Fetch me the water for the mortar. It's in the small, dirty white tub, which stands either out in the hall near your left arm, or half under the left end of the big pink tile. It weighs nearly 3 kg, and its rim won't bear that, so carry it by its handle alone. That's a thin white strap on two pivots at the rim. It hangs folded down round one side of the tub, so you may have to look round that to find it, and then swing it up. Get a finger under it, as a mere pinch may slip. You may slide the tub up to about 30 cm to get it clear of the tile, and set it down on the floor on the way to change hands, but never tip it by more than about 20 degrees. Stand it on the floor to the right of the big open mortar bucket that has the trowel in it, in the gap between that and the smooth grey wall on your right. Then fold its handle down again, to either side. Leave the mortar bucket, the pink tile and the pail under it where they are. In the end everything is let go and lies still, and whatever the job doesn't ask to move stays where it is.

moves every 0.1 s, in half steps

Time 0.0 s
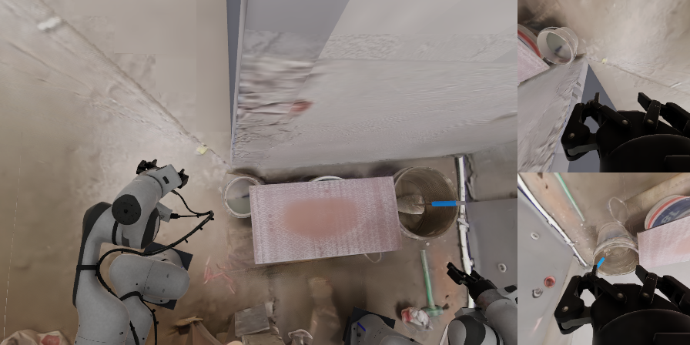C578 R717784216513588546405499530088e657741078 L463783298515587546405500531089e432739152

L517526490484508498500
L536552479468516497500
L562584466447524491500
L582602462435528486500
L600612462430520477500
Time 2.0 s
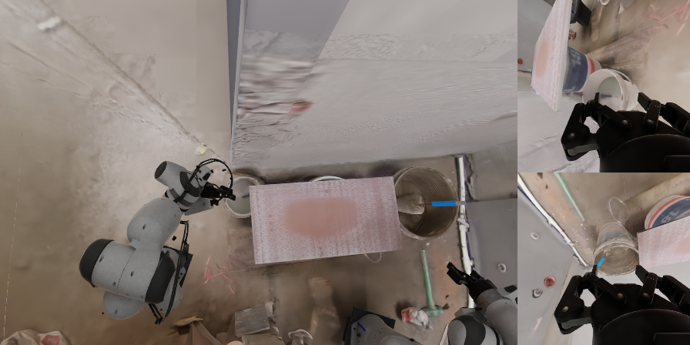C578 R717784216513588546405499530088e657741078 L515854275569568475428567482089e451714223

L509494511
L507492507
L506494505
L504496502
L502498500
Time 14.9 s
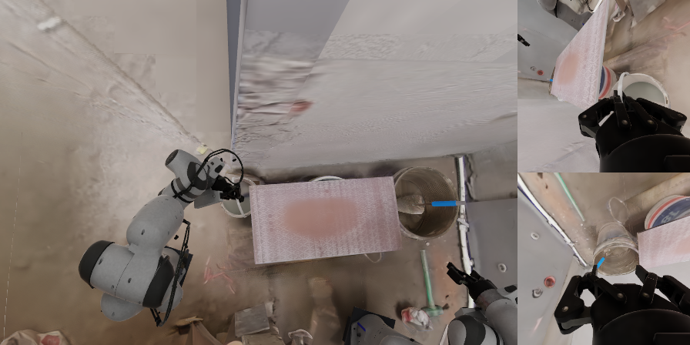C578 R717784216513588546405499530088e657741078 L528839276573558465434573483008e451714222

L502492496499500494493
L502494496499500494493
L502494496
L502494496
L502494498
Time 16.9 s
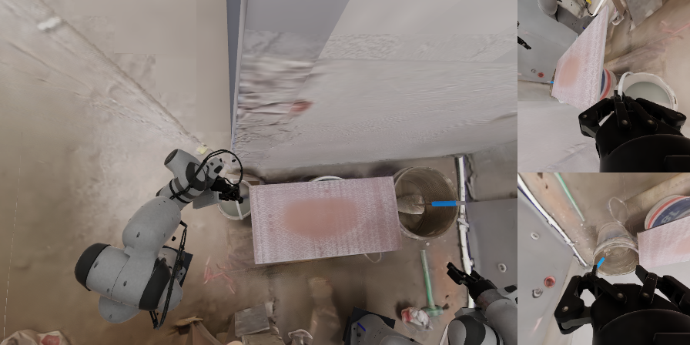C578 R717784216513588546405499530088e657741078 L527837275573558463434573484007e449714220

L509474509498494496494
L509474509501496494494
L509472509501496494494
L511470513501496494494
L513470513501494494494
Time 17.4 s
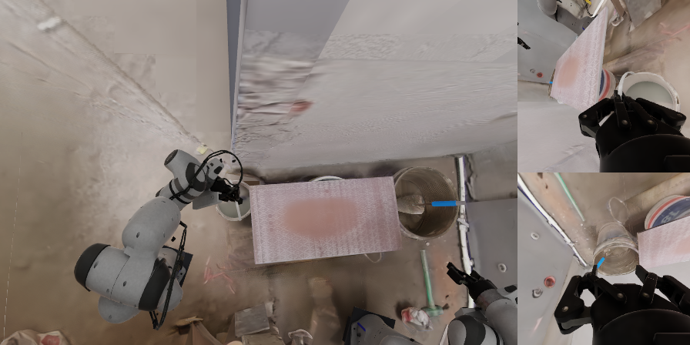C578 R717784216513588546405499530088e657741078 L527837274572558463433573484006e449714220

L513470515501494494494
L511462513501496494494
L509452511501496494494
L507444509503498494494
L507436507503498492494
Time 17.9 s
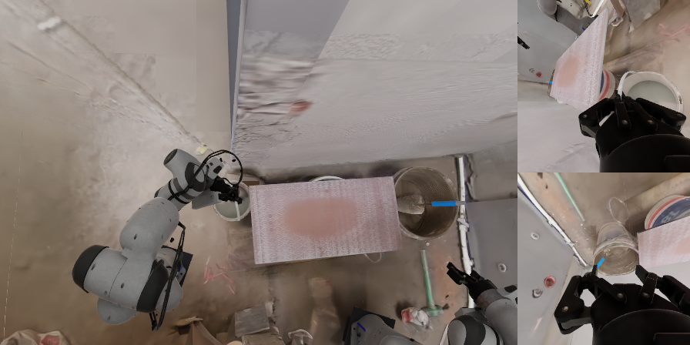C578 R717784216513588546405499530088e657741078 L526836274572559463432572484006e447714219

L506426503503500492494
L504418500501502490494
L497412494501508490495
L489410487501512490495
L483416484499516492495
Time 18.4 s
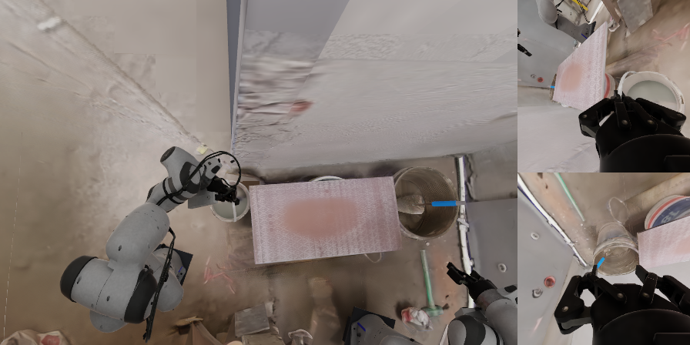C578 R717784216513588546405499530088e657741078 L522829272569560460431572489006e442714213

L482422482499516492495
L481430484499518492495
L483436484499518492495
L485440486501520492495
L487442489501520492495
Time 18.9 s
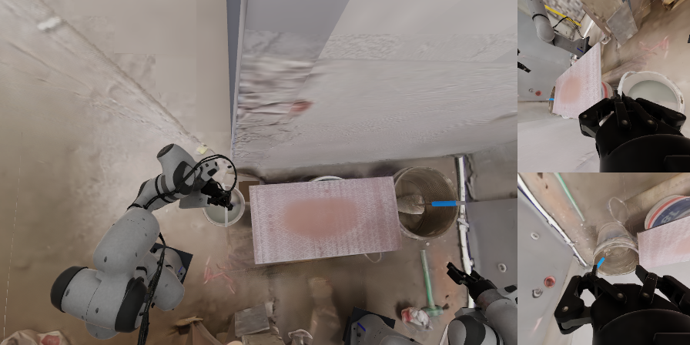C578 R717784216513588546405499530088e657741078 L515824266562561451430571499006e437714208

L489442491501522490495
L489444491501524490495
L491446493501526488495
L491450493501528488495
L491452493501528488495
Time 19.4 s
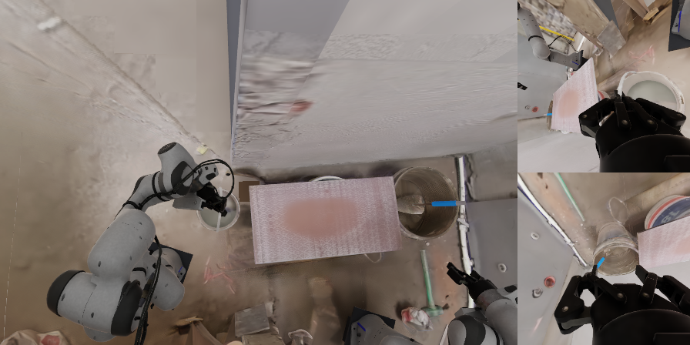C578 R717784216513588546405499530088e657741078 L509823260554562443430570511006e435715206

L491454493499528488495
L491456493499530490495
L491456491499530490495
L489460489499534490495
L489462489499536490495
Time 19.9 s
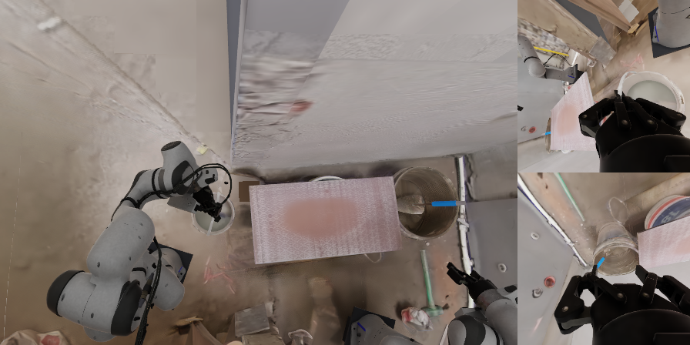C578 R717784216513588546405499530088e657741078 L503822255543563435433570524006e435715206

L489470485499538490495
L490476483499542490495
L492490483499544490495
L492500483497546490495
L495516485497544490495
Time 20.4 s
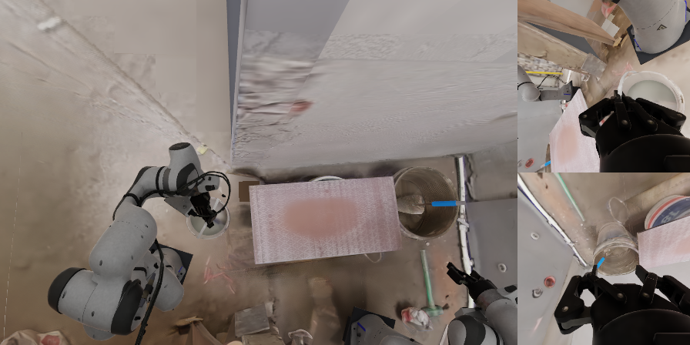C578 R717784216513588546405499530088e657741078 L497825250528565429441570541006e436714208

L497528488495544491495
L501536490495536491495
L505538494495530493495
L510528501495520493495
L512524505497516494495
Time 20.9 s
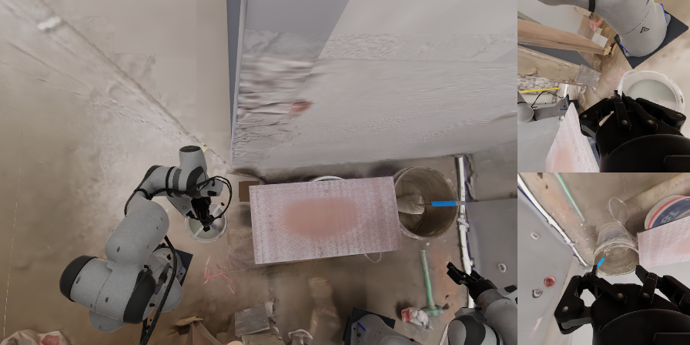C578 R717784216513588546405499530088e657741078 L494833247516565426448570550006e442714213

L514520505497512494495
L514518505497510494495
L516510504495510493495
L514508501495508493495
L514506499493508493495
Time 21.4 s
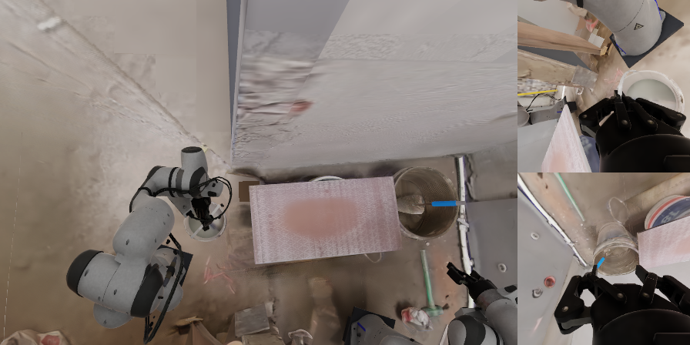C578 R717784216513588546405499530088e657741078 L493838247514566426450569552006e445714217

L514508499493506493495
L514510499493506493495
L514514499493506493495
L514514497493506493495
L514514497493506493495
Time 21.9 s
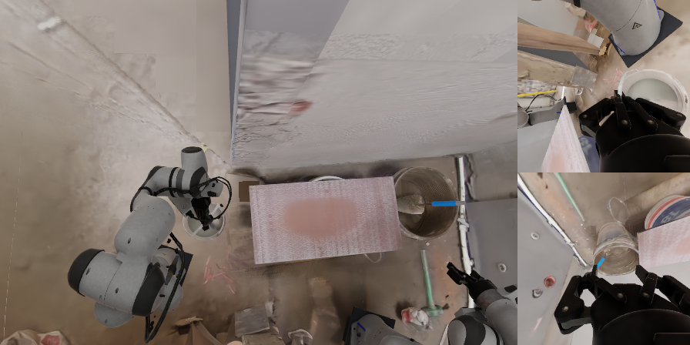C578 R717784216513588546405499530088e657741078 L493839247514566426450569552006e446714217

L514512497493506493495
L515510495493504493495
L515510495493504493495
L515510495492504495495
L516508498492504495495
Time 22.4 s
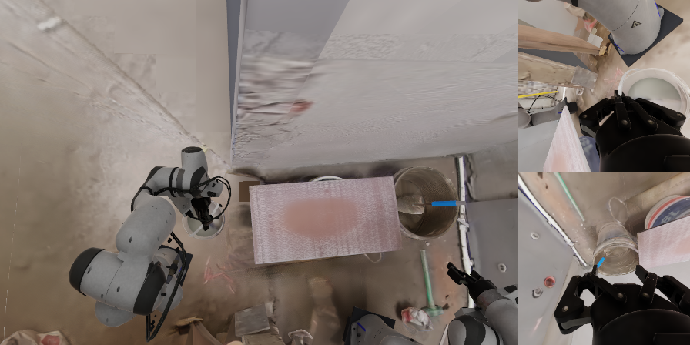C578 R717784216513588546405499530088e657741078 L493840247515565426452571552006e447714218

L512508497492502497495
L508506497494502499495
L504506496
L500506496
L498506496
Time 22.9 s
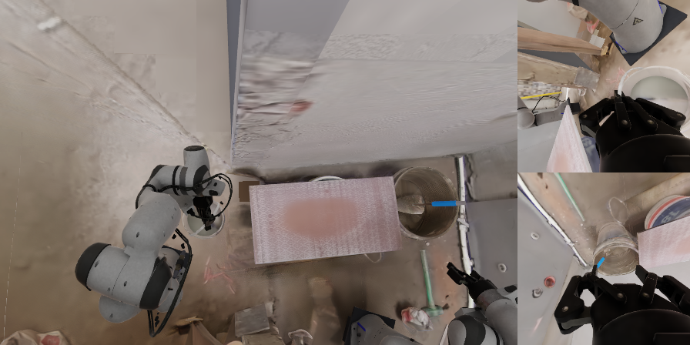C578 R717784216513588546405499530088e657741078 L495840247515563424454573551005e449714221

L498506498
L498506500
L498506500
L498506500
L498506500
L498506500
L498506500
L498506500
R474498518498490496500 L500508500502500502517
R446496533495478491500 L502510500502500502517
R408492559491464487500 L502510500502500502540
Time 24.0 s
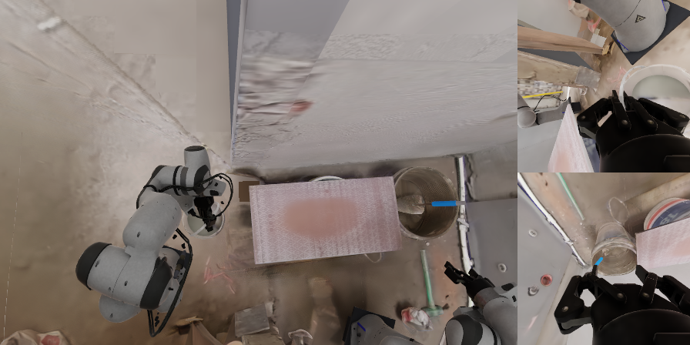C578 R714784217513588546404500527088e658741078 L496840247516562423454573550015e450714221

R382490579490452483500 L492512503502502504531
R362488593486444481500 L487512505502502504532
R355486604484440480500 L485512505502502504523
R350486610484438480500 L484498522504502504515
R350486616484438480500 L480482540504502504506
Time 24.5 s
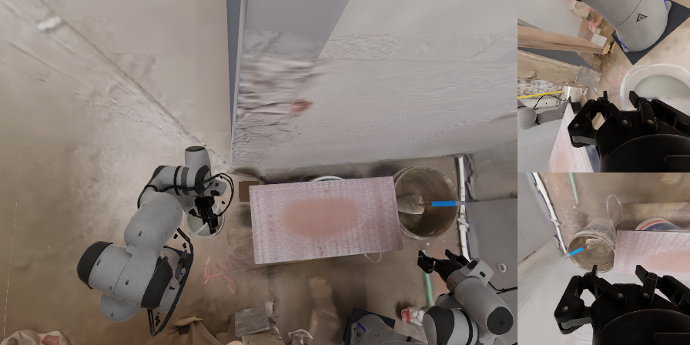C578 R687782232511590543402516491088e669733085 L497840247516562423454573550057e450714221

R350488618484438480500 L476460564
R349488620482438480500 L470442577
R349488620482438480500 L459424590500502502507
R349488622482438480500 L448416597500504504507
R348490618482438478500 L430410600500504504513
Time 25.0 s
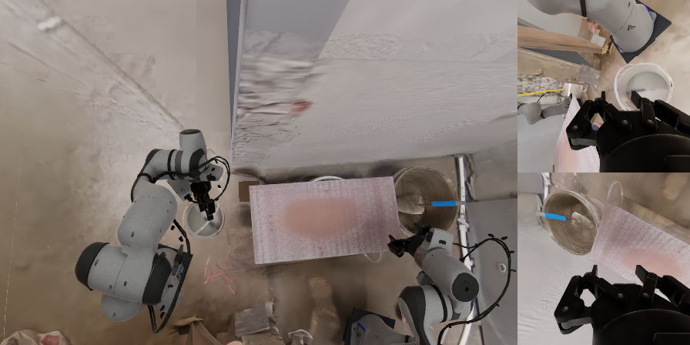C578 R662780248507592539414526456088e674720103 L494830259517563424454573550064e450714222

R346492613482438476500 L418406600500504504507
R343494601484436476500 L410406600498504504513
R340496591486436477500 L406406599498506502507
R337500578490436477500 L408412593498508502513
R334502568492438477500 L411416590498508502506
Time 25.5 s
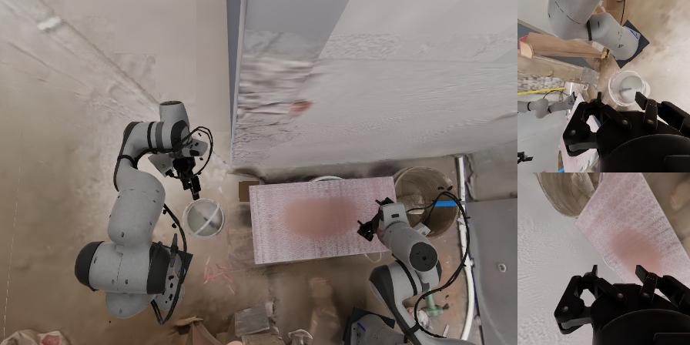C578 R629779265504593536445532423088e671714130 L479811278517563425453573550083e450715226

R330508551496438480495 L424430577498508502509
R329512539498438482495 L433442568498508502500
R329518523502440484493 L453464546498508504500
R328522513505440486500 L467482527498508504500
R327526501511442489500 L479494512498508502500
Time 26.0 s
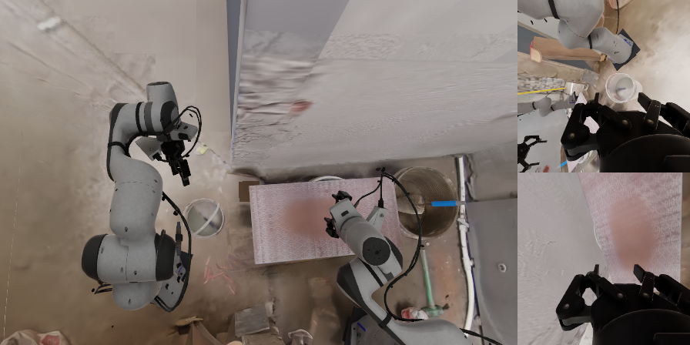C578 R596783267499593537482536409081e666714145 L471802288517564425452572550089e452716231

R326528491515444493500 L481498504498508502500
R329534479516446498494 L482498502498508502500
R332536467518448500494 L482496500498506500500
R337538460520448502492 L486496501
R340540454520450502500 L490498501
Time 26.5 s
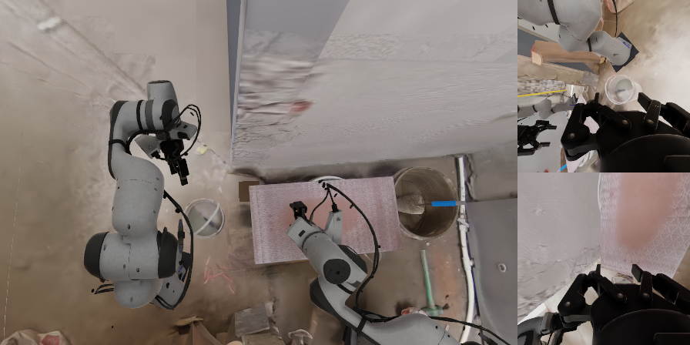C578 R567789261488589543510545411074e662716152 L470802288515563424453572551089e453717232

R340544450520450502494 L494498499
R341546446520450504500
R339548446520450506493
R337548446518452506500
R334548449518454506495
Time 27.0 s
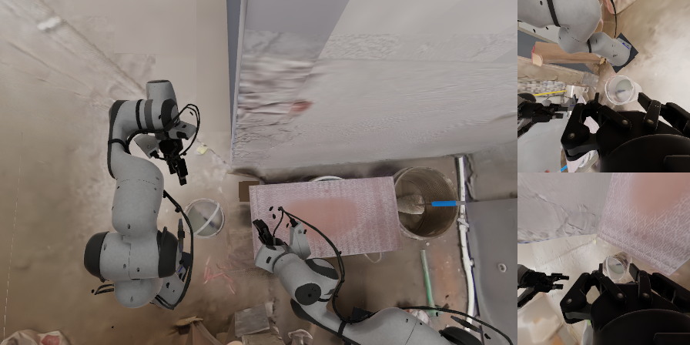C578 R536799247471583548539556427065e654720160 L469802288515563423454573551089e453717232

R330548451517456508500
R335560465515460508495
R339574478513464507500
R367596507509474507500
R388612531505484507500
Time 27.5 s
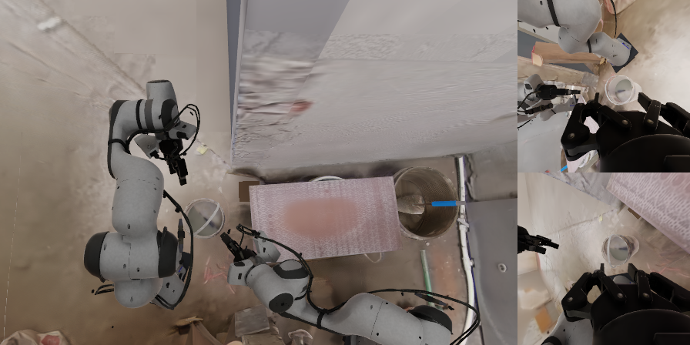C578 R511812239458578546554562443059e643729171 L469802288515563423454573551089e453717232

R415608546503492506500
R431594549501496506500
R450556537501500506500
R463522525503500506500
R472498515503500506500
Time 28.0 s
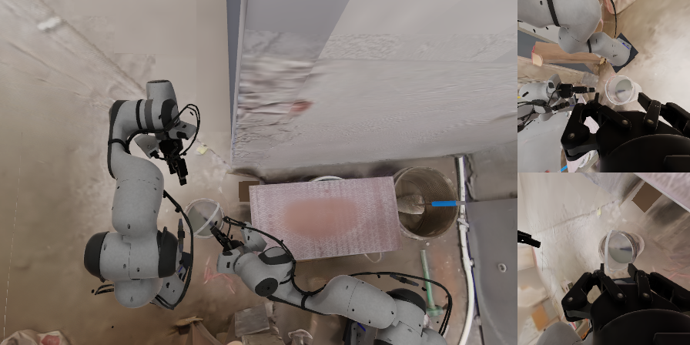C578 R503827245457579544556562444059e634740180 L469802288515563423454573551089e453717232

R479488510503500506500
R485488507504502504500
R487492507
R489498505
R494500503
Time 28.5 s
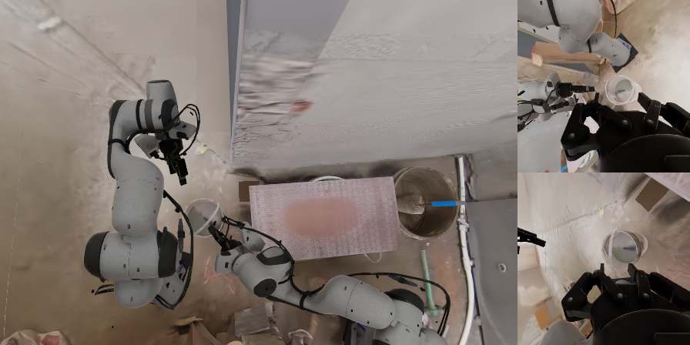C578 R501826245456577546554564445059e633741180 L469802288515563423454573551089e453717232

R496502502
hold
hold
hold
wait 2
R493512513502494500500
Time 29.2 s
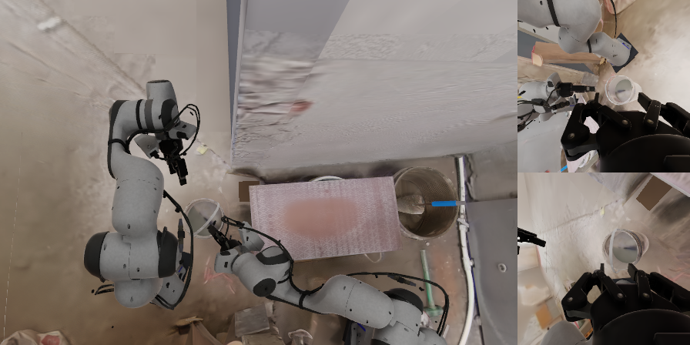C578 R500826246456577546554564445059e632742180 L469802288515563423454573551089e453717232

R485524527502490498500
R476542540502486496492
R469552549502484496492
R461560548502488498488
R459562548500490500494
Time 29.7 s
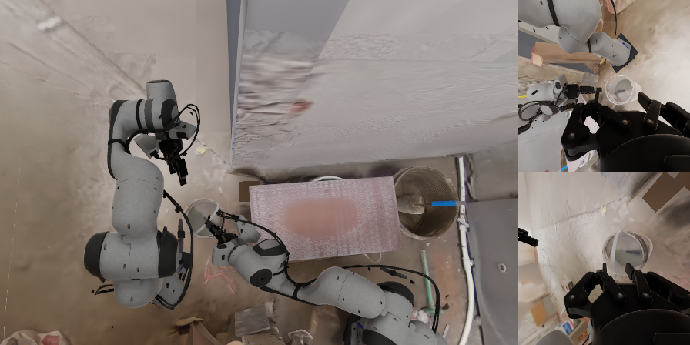C578 R498832251454577545557564449050e629748184 L469802288515563423454573551089e453717232

R458556542500494500490
R456550538502494500494
R465532527502496500460
R474516518502496500460
R485502511502498500463
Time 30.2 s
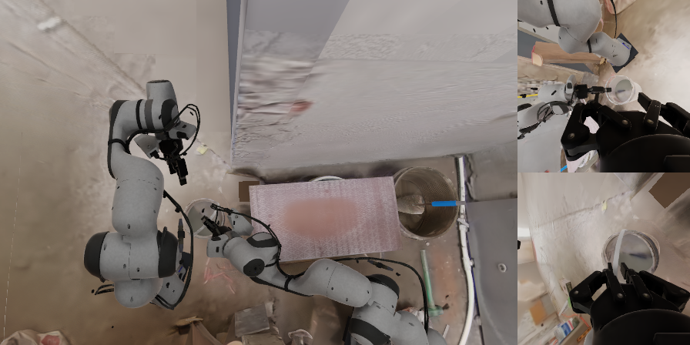C578 R492842256453577544558564449022e624759188 L469802288515563423453573551089e453717232

R491494507502498498473
R497494506502498498482
R499496506502498498491
R499496506500498498491
R500496504500500498491
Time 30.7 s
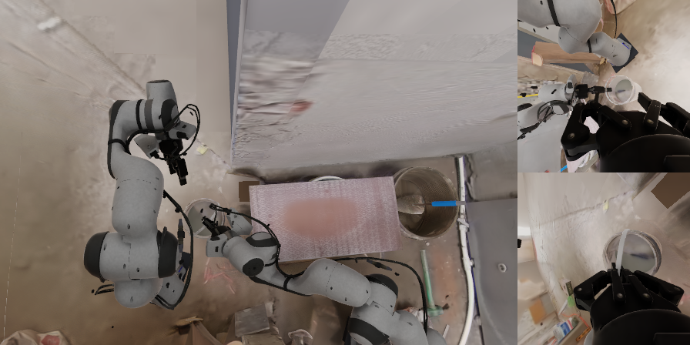C578 R491842257453577544558564451009e624760188 L469802288515563423454573551089e453717232

R500496504
R500496502
R500496502
R500496502
R491496509
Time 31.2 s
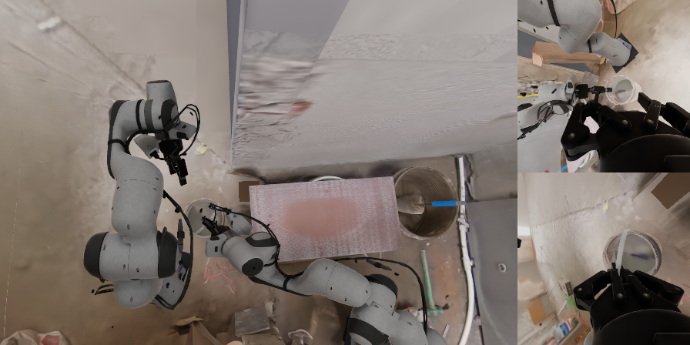C578 R491842257453577544559564451009e623760188 L469802288515563423454573551089e453717232

R484494517
R476494522
R472492523
R472494517
R477478510
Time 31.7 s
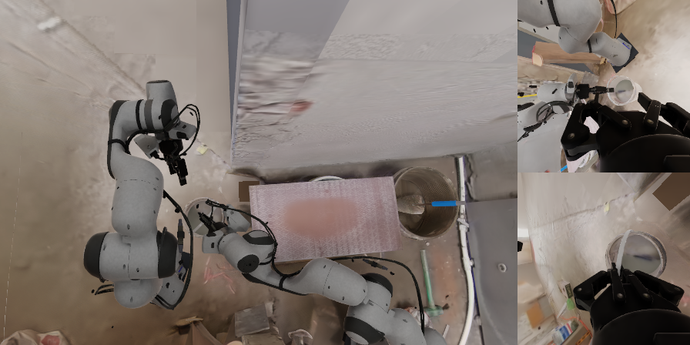C578 R489841260455578544559563450009e622763188 L469802288515563423454573551089e453717232

R483462506
R488464503
R490464503
R490464503501498506490
R490464503501498506490
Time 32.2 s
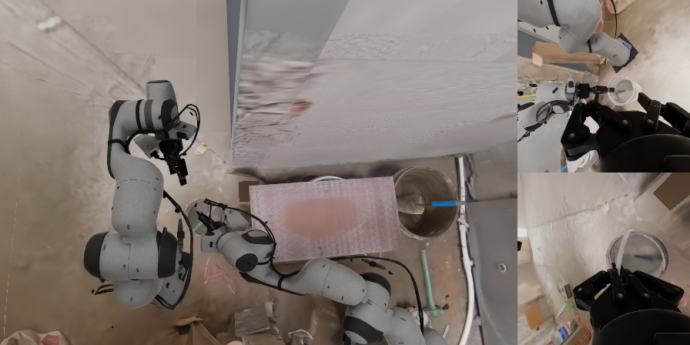C578 R488841261456578544560562449009e621765189 L469802288515563423454573551089e453717232

R490464503501498506490
R490464503501498506490
R490464503501498506490
R492464503503498506490
R492464503504498504490
R492464503504498504490
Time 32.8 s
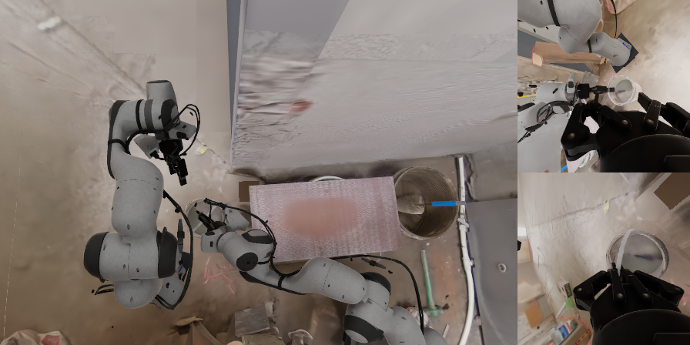C578 R488841260455578543560562449009e621765189 L469802288515563423454573551089e453717232

R492466503504500504490
R492466503504500504490
R492466503504500504490
R491466505504500504490
R493466505504500504490
R493466505504500504490
R493466505504500504490
R493448507505502507490
R493430509505504507490
R493400513507506509490
R492370517509508511490
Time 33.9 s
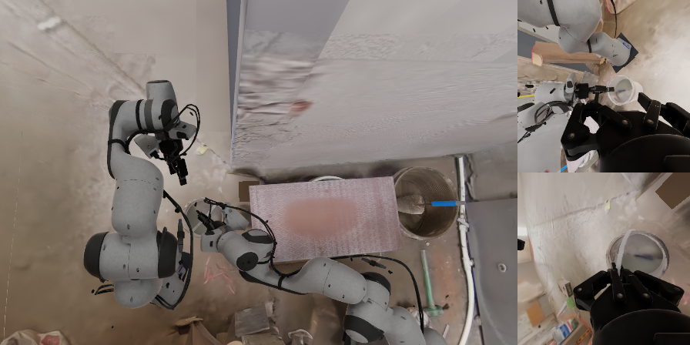C578 R487839261454578543559563449009e622764189 L469802288515563424454573551089e453717232

R496334520511512513490
R500352516511510511490
R504338517511512509490
R506326517513516511490
R507358513509514509490
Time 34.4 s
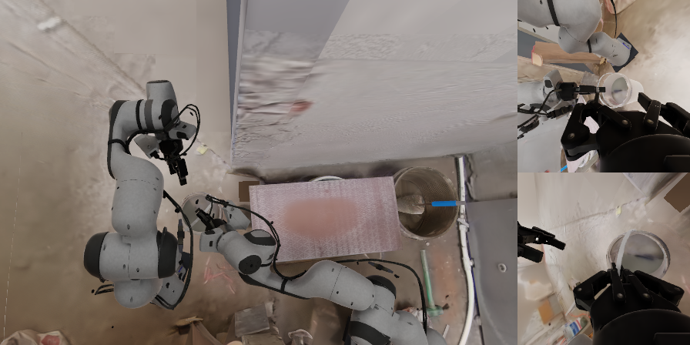C578 R486819264452574548554568450009e623759187 L469802288515563424454573551089e453717232

R507342513511516511490
R505328515513516511490
R503356510511514511490
R503336512513516513490
R507322511513518513490
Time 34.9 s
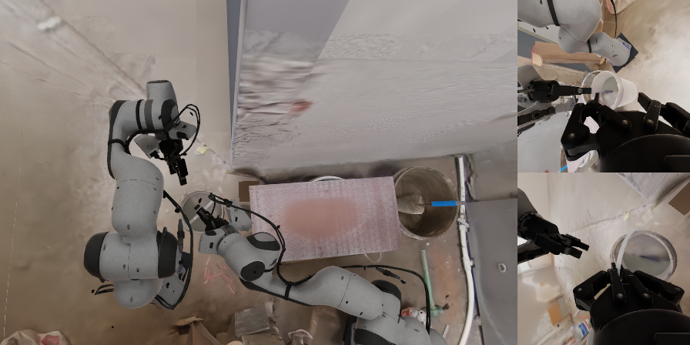C578 R486800266452570553548572449010e624753184 L469802288515563424454573551089e453717232

R507350509511516511490
R511332507513516511490
R520320500515516514490
R520352500513514511490
R527336495515516512490
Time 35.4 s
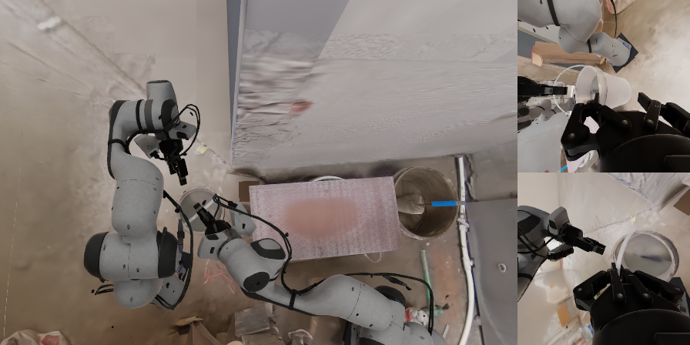C578 R487779266452566558542575450010e625748180 L469802288515563424454573551089e453717232

R538328482515516512490
R536358485513514509490
R545342476513516511490
R556336463515516512490
R551368471513514509490
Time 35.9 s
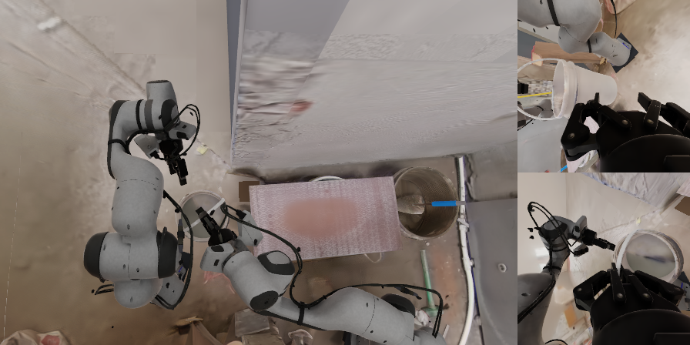C578 R490759261453562562537578450010e629741175 L469802288515563424454573551089e453717232

R564358462513514507490
R575352455513516507490
R567380469513514507490
R576366461515514508490
R590358461515518508490
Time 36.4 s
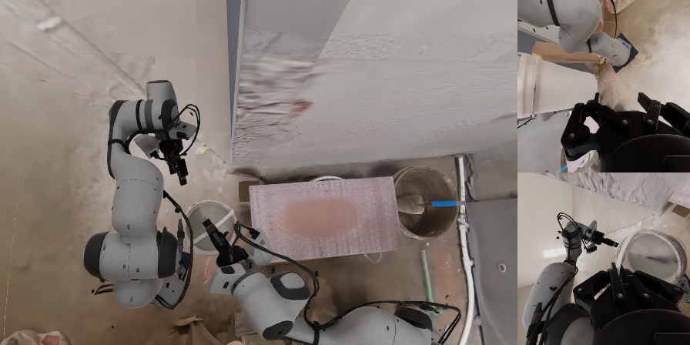C578 R497742251454559566534581452010e635732167 L469802288515563424454573551089e453717232

R581384476513516507490
R593370473513518507490
R614368481513522509490
R599392494513520507490
R619386500513524507490
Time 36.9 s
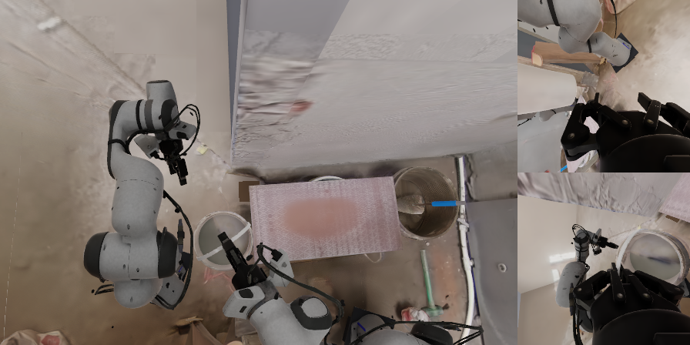C578 R508726243457557570530582451010e643724159 L469802288515563424454573551089e453717232

R627398515513526507490
R634408525511528507490
R639412534513530507490
R619426536513526507490
R619434540511526507490
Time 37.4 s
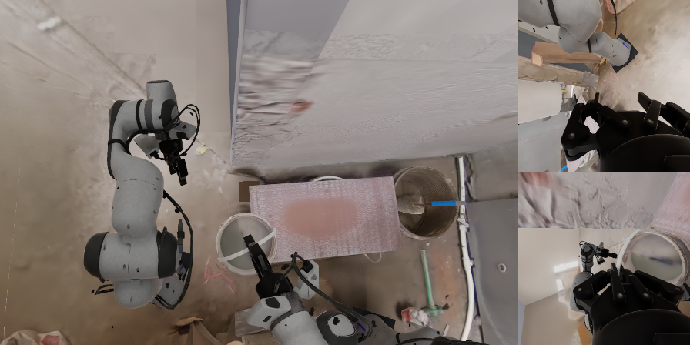C578 R524717243466556575524583449010e652719152 L469802288515563424454573551089e453717232

R620440544511526507490
R626442549509528507490
R612444545511524507490
R618444550511524507490
R621446552511526507490
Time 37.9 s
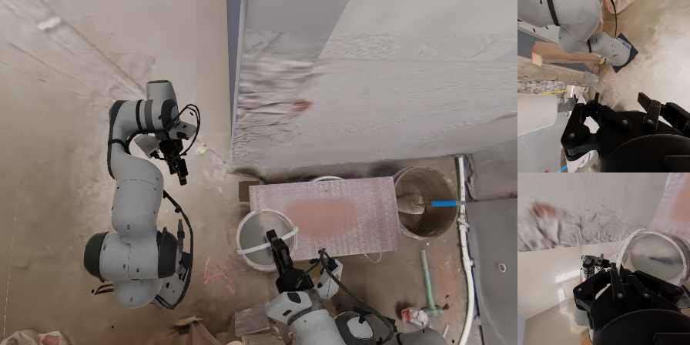C578 R538716246474557578518582446010e658716147 L469802288515563424454573551089e453717232

R629446555509528507490
R616448550512526505490
R619448552512526505490
R623446552512526505490
R629446555511528507490
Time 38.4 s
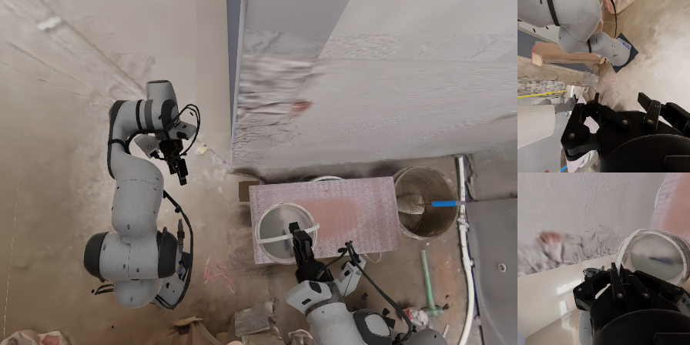C578 R551715251483558580513581443010e662715143 L469802288515563424454573551089e453717232

R614446549511524507490
R619446552512526505490
R621446552512526505490
R629446553512528505490
R614446549512524505490
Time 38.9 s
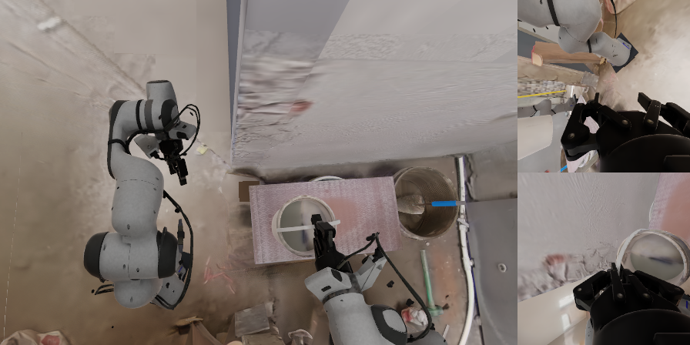C578 R567715257493559580506581441010e666714140 L469802288515563424454573551089e453717232

R620446550512524505490
R624446548512526505490
R630446551512528505490
R616446546512524503490
R620446546512524503490
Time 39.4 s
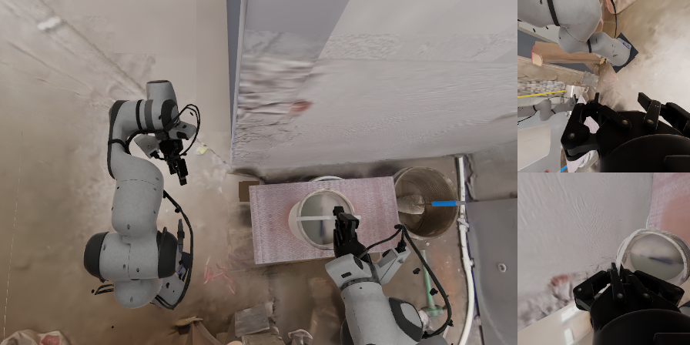C578 R582714262503560580499580440010e669713138 L469802288515563424454573551089e453717232

R622446544512526503490
R630446545512526503490
R616448542512524503490
R621448538512524501490
R625448537512524501490
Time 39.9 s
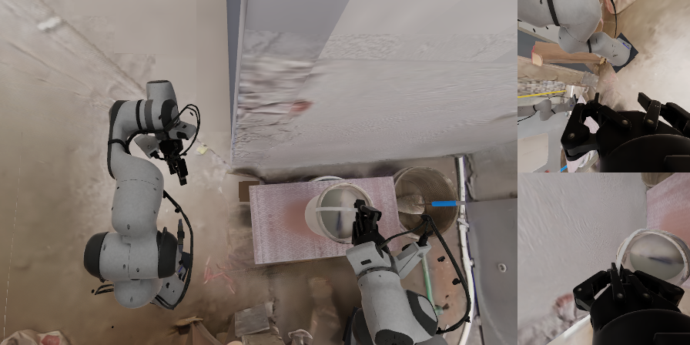C578 R597714266512561579492579440010e671713136 L469802288515563424454573551089e453717232

R631448537512524501490
R617448532514522501490
R622450530514522501490
R626450527514522501490
R634450525514524501490
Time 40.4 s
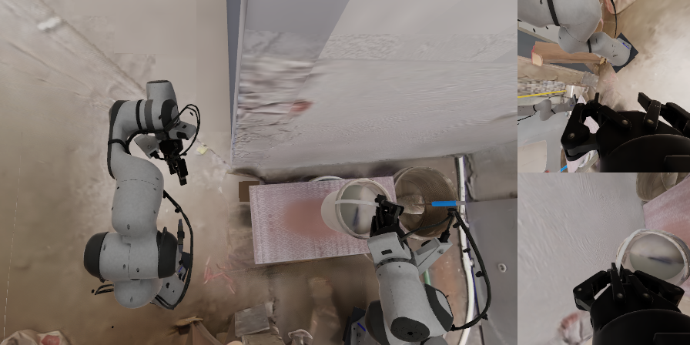C578 R612714270519561577486579440010e673713133 L469802288515563424454573551089e453717232

R620450524512520499490
R625450520512520499490
R627452517512520499490
R633452515512520497490
R619452514512518497490
